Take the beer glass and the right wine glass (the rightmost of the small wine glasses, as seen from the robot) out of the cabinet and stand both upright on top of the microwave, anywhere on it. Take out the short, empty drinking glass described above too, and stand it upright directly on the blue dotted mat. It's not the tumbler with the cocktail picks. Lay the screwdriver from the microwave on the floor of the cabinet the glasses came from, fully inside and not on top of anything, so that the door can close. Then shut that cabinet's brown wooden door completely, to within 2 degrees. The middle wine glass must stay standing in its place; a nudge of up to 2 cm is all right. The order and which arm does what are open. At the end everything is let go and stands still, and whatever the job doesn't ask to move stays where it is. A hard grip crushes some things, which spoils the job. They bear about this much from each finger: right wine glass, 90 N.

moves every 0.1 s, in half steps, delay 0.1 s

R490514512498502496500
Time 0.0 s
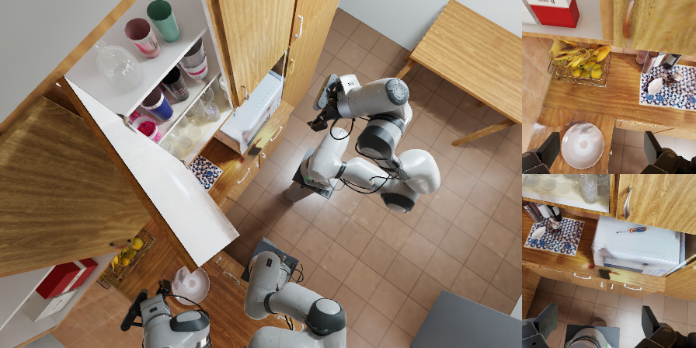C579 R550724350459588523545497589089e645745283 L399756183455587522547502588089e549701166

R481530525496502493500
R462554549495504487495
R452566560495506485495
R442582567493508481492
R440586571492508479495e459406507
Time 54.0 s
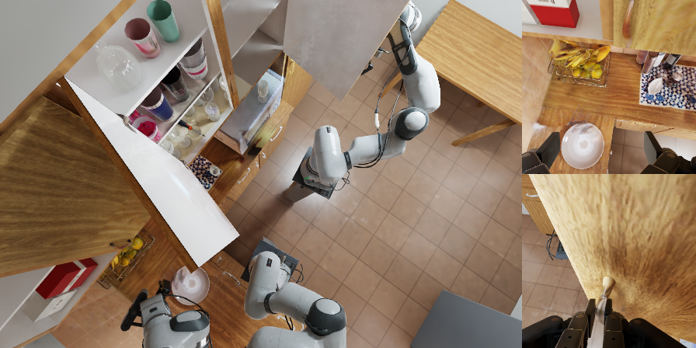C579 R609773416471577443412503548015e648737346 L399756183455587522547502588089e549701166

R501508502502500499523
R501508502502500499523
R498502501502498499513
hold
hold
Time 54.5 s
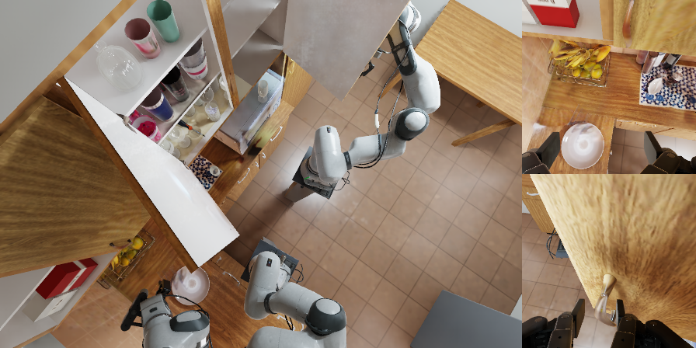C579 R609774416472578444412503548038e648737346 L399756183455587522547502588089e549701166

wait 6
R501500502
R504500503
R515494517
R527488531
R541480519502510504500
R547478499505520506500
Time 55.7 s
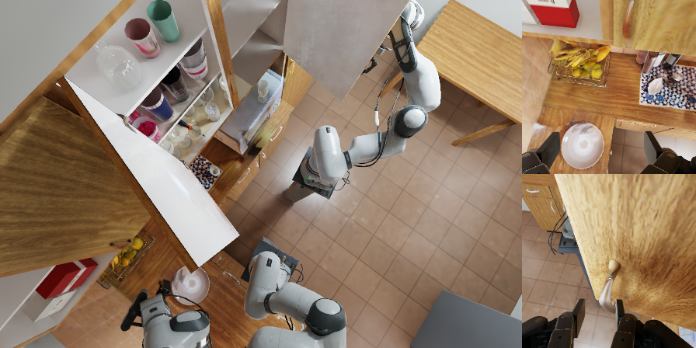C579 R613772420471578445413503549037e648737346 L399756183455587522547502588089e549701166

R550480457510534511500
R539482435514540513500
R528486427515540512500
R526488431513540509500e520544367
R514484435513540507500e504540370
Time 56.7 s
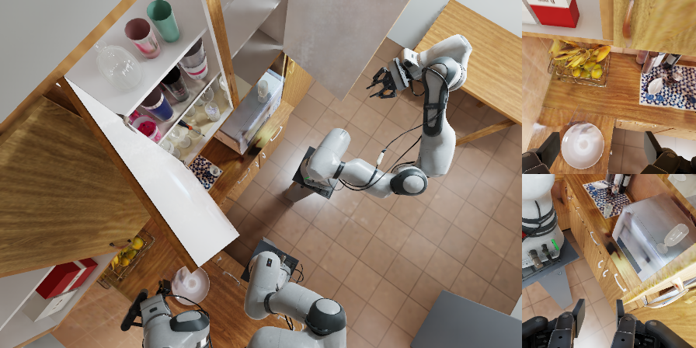C579 R623762392443582495466481592037e648747289 L399756183455587522547502588089e549701166

R408484450496536479500
R398482453494532479500
R392484463492528479500
R388484469490526480500e445458463
R386484470489524479500e446448474
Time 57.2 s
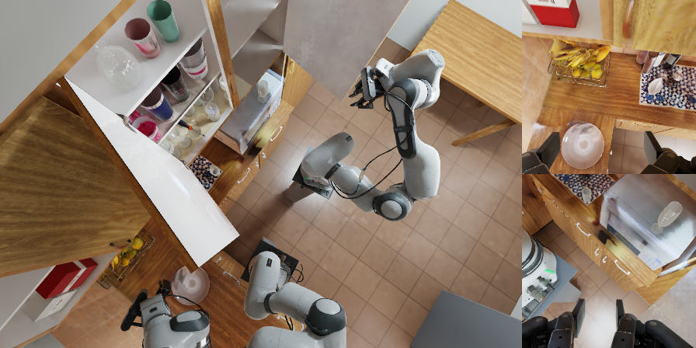C579 R599757380459591506493490599037e631739268 L399756183455587522547502588089e549701166

R388486469488524477500
R384488474487524480500
R377490479487522484500
R373500493490516489500e493442535
R369506499492514493500e499440547
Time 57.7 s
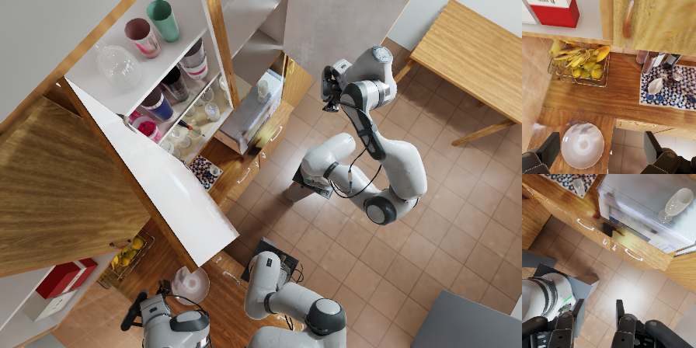C579 R565755373479598501514502599037e620723268 L399756183455587522547502588089e549701166

R371518512492510502500
R374524521492504506500
R382534537497500515500
R388538544499496521500e504450574
R399544549500492527500e514460580
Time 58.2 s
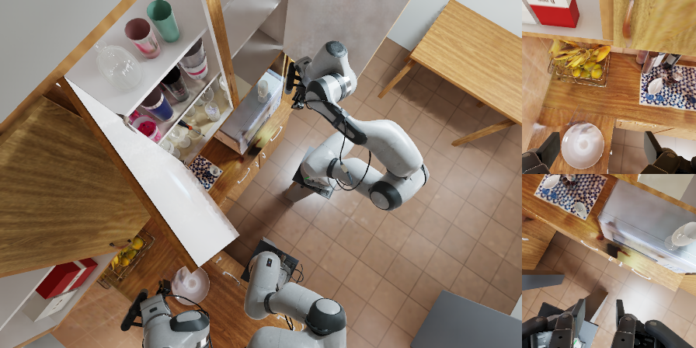C579 R535761380473596497516507598037e618708282 L399756183455587522547502588089e549701166

R406548552499488530500
R411550559500486531495
R414548560502486530495
R414546560502486530495
R413548558501486533500
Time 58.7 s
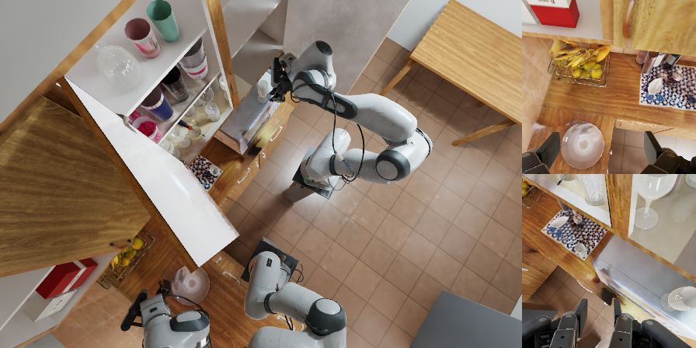C579 R511774394449586494501508600032e618698305 L399756183455587522547502588089e549701166

R414546560501486533500e481480635
R414546560501486533500e477490644
R412544560501486533500
R415544561500486531500
R447526538500492518500
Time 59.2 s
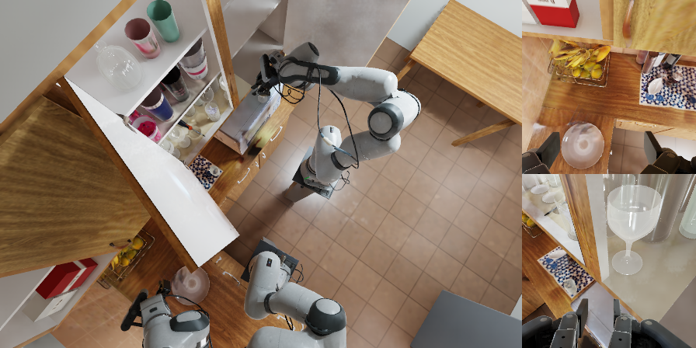C579 R489787410428568487486504599031e611694339 L399756183455587522547502588089e549701166

R452524533500492518500
R446530539500490522500e502550605
R440534542498492523496e504562614
R455524530498494514500
R488504511500498504500
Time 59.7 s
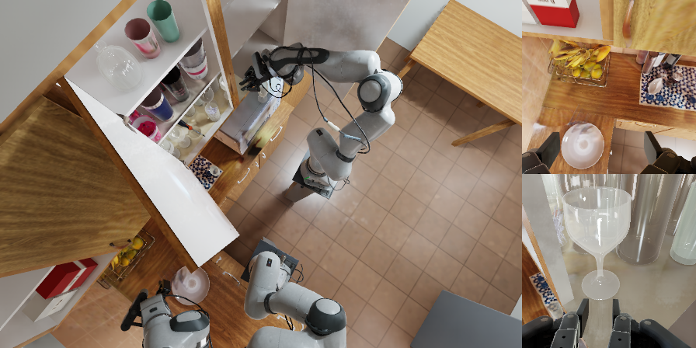C579 R475795420419555482478500598028e607702363 L399756183455587522547502588089e549701166

R496498500
R497500495
hold
hold
hold
R493500495498494501500
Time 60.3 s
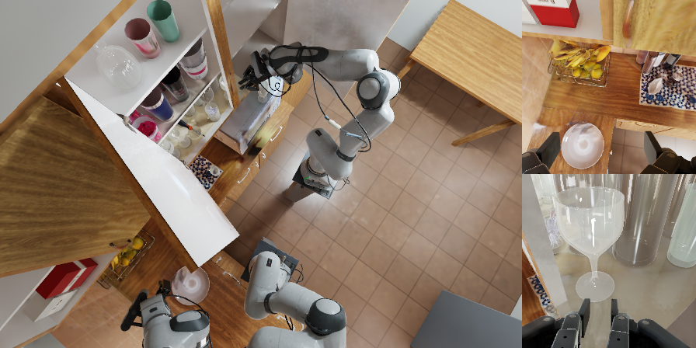C579 R474795421418554481477499597027e606704366 L399756183455587522547502588089e549701166

R485500492498486501500
R478500493500482500500
R478502496499480498500
R478504493499480498500
R480504497499480498500
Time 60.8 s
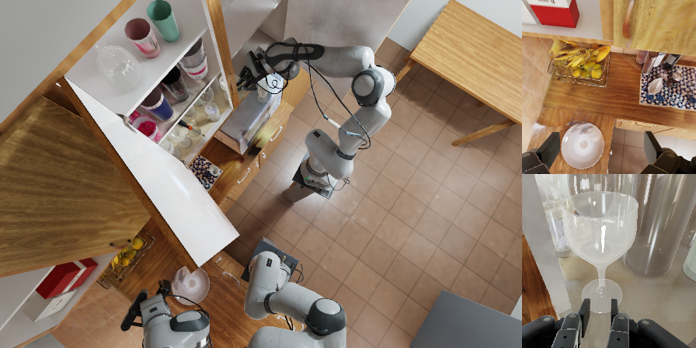C579 R470795418422554470464500593027e603705370 L399756183455587522547502588089e549701166

R476502492499482498500
R475502490499482498500
R469504487500488500500e489524530
R465506484500492500500e491524527
R469506484
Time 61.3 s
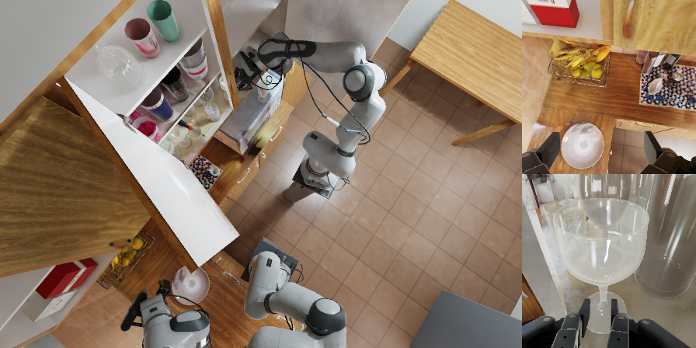C579 R463796415428555459451500587027e597708376 L399756183455587522547502588089e549701166

R473504487
R484502495500502500474
R495502498498502501474
R501502502498500501478
R500500500500500500488
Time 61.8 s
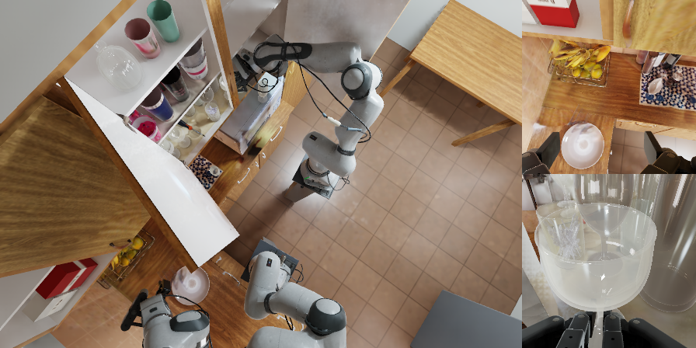C579 R459797413428555458450500587009e595709378 L399756183455587522547502588089e549701166

R500500500500500500491
R500500500500500500491
R499500498500500500491
hold
R505486506
R512472514498504501491
R525472528498514501491
R534486532498522501491
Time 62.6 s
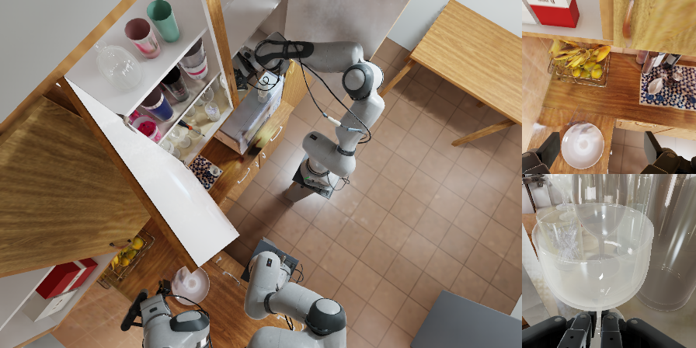C579 R460793415426555460453501588009e597709377 L399756183455587522547502588089e549701166

R540498531500524500491
R540496527500524500491e544498476
R560492503500520500491e562496459
R578494476500514500491
R589496446500506500491
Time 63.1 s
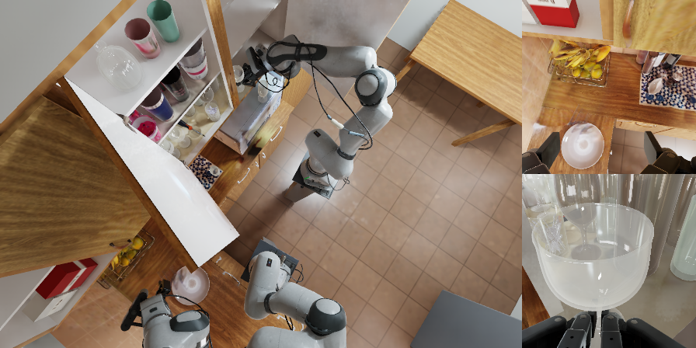C579 R473792421420555475471501596009e608707368 L399756183455587522547502588089e549701166

R583494433
R576496425501498502491e582512423
R577496432501496502491e583524420
R564494445
R549496459
